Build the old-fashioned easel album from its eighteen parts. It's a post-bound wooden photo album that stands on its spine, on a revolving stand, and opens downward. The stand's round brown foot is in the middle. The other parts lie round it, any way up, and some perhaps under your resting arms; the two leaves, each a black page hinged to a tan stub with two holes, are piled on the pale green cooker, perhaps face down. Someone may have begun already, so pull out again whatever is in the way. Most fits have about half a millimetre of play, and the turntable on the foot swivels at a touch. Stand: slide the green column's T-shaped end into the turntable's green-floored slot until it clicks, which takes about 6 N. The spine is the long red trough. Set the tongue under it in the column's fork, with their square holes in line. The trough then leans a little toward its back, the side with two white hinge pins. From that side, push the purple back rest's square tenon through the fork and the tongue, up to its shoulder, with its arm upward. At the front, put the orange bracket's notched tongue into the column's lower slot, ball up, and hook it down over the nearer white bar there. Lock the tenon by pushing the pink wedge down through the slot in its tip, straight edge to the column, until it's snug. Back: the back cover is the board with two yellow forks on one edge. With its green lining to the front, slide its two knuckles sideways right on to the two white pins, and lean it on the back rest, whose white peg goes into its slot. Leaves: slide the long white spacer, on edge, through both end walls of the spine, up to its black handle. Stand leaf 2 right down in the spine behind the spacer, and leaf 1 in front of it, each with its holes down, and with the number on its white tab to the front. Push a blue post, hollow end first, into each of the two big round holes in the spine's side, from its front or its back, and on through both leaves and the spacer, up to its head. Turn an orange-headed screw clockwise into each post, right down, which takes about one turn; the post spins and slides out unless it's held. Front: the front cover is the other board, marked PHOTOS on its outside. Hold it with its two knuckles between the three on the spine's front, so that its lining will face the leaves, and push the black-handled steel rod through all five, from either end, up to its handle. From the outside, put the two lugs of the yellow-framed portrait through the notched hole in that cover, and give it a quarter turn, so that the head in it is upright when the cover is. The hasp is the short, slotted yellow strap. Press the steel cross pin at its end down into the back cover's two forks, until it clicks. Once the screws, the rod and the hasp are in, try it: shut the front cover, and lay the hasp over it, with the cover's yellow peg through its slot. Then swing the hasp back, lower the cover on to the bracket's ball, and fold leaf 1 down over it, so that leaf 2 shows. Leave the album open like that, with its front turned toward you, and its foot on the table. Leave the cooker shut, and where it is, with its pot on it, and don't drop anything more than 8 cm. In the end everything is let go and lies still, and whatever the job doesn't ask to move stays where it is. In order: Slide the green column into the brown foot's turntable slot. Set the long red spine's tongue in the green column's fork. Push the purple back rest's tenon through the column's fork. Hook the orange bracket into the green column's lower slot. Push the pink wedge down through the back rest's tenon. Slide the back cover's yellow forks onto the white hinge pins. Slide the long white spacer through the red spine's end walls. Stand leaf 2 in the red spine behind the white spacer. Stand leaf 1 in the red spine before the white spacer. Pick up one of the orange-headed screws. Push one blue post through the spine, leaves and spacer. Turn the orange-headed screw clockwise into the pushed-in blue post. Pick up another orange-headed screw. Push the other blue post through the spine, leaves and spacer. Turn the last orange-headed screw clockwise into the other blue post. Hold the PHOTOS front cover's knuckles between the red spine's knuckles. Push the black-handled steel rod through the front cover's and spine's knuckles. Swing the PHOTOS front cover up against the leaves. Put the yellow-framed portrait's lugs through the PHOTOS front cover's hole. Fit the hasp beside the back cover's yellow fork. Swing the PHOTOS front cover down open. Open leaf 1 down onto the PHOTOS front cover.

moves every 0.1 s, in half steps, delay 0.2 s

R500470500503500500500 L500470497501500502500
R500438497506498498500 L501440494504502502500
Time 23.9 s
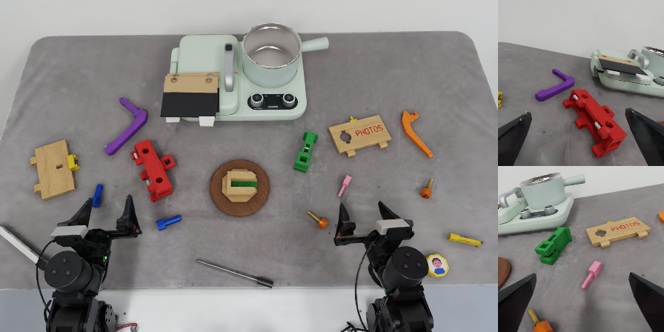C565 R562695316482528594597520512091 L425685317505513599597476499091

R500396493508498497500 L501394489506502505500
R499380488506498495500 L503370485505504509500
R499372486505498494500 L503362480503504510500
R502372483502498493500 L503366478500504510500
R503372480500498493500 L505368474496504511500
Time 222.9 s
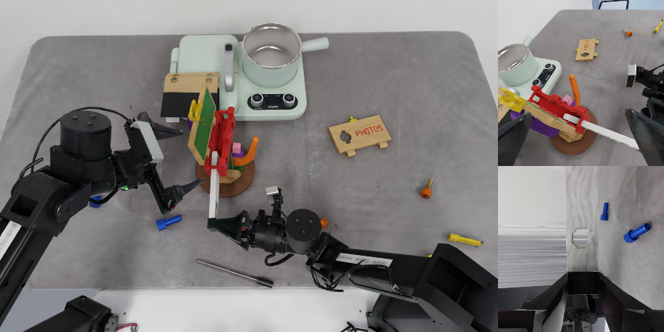C565 R481680303404514523515599501028 L477647320564562545553506416091

R506504534499506498500 L498568491467450523500
R506502521499506498500 L496570495482458519500
R505504514499506498500 L497558500491472512500
R505504514499506498500 L500542503498482507500
R505504514499506498500 L502516506501492502500
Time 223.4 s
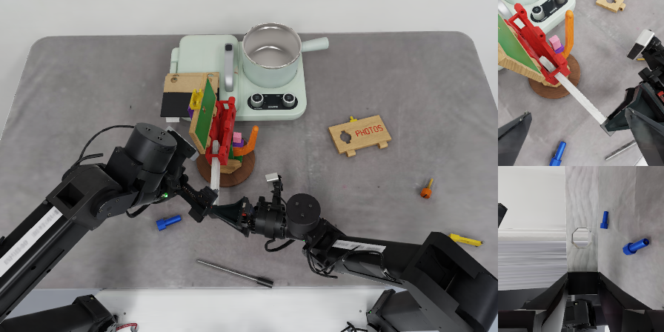C565 R481681307404514523515599501028 L477662318539581545576500435091

R507504512499506498500 L504502505
R507504512499506498500 L504496505
R505504514499506498500 L504496505
R505504514499506498500 L504496505
R505504514499506498500 L504496505
R505504514499506498500 L504496505
R505502514500506500500 L504496505
R507504512499506498500 L502496503
R505502514500506500500 L501496502
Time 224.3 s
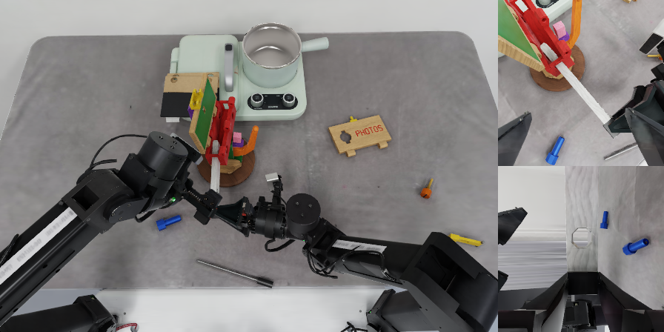C565 R481681307404514523515599501028 L477665318536581546579500438091

R505504514499506498500
R504502512500506500500
R504504512499506498500
R503502508499506498500
R501504504499506498500
R500504500499506498500
R498504497
R498504494
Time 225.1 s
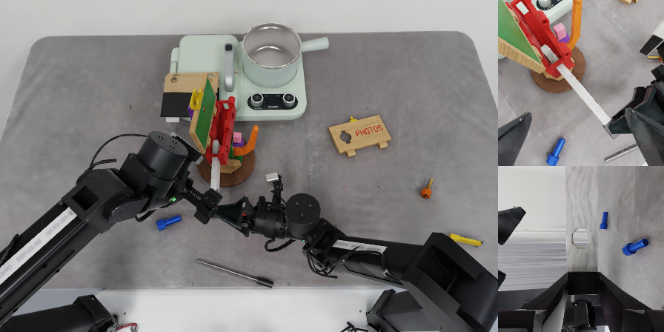C565 R481681307404515524515599501028 L477664319536581547579500438091

R496504488
R492502473497494500500
R490500467498490501500
R488502464498488501500
R488500464498486501500
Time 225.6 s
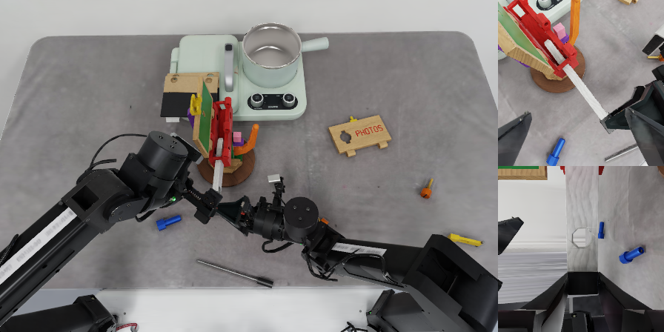C565 R481681308406516531517599499028 L477664319536581547579500438091

R489500466498486501500
R491500469498486501500
R492500470498486501500
R491500472497486502500
R491500472497486502500
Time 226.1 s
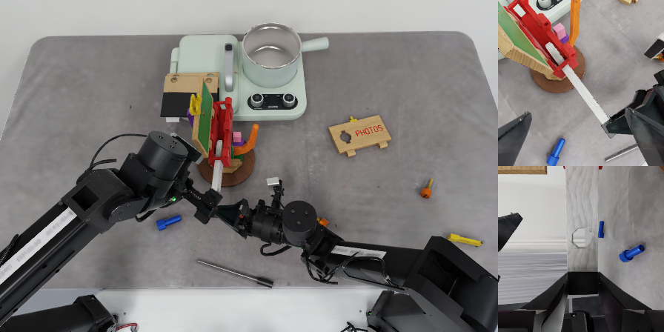C565 R481681307407516532517599500028 L477664319536581547579500438091

R491500472498486501500
R491500472498486501500
R491502472498486501500
R491502472498486501500
R491500472498486501500
R491500472498486501500
R491502472498486501500
R491502472498486501500
R493500480498484501500
R494500489498484501500
R495500494497484500500
R494502495499484498500
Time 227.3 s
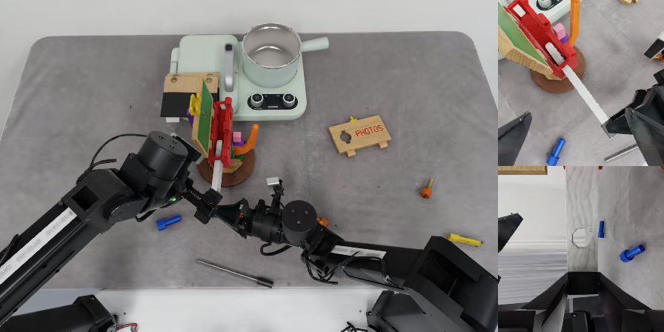C565 R481681309406516531517599499028 L477664319536581547579500438091

R494502495499484498500
R494502495500484500500
R493502488498484501500
R493502485498484501500
R493502488498486501500
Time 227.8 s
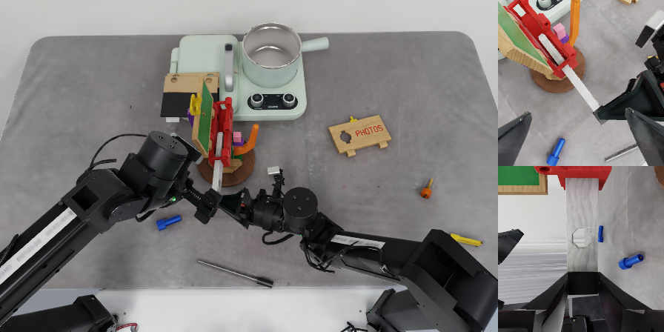C565 R481681313406517530517598499028 L477664319536581547579500438091

R494502489500486500500
R494502489499486498500
R493500490497486500500
R493502488498486501500
R491502482498486501500
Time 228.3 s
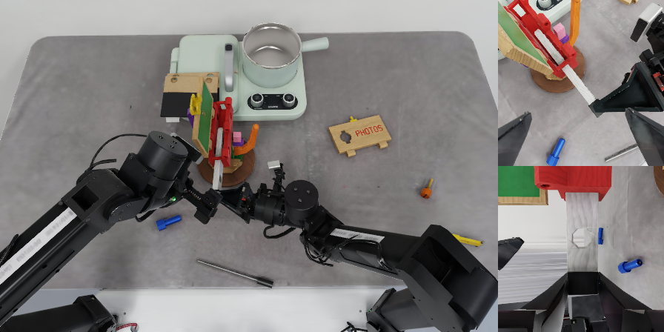C565 R482681316406517529518598499028 L477664319536581547579500438091

R490502477498486501500
R492502476498486501500
R492502476498486501500
R492502476498486501500
R492502476498486501500
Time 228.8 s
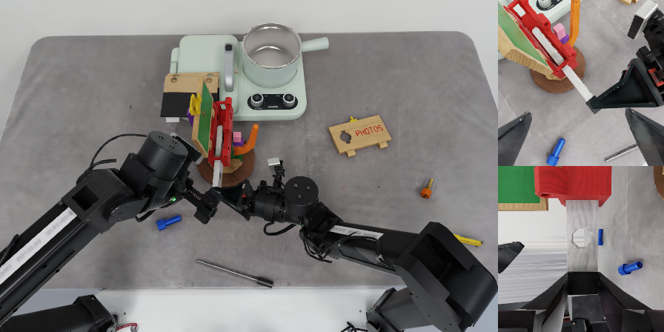C565 R482681317406517528518598499028 L477664319536581547579500438091

R492502476498488501500
R492502476500488500500
R492502476498488501500
R493502478498488501500
R493500478498488501500
R492502476498488501500
R492502476498488501500
R493500488498488501500
R493500498498488501500
R491502502498486501500
R493502500498486501500
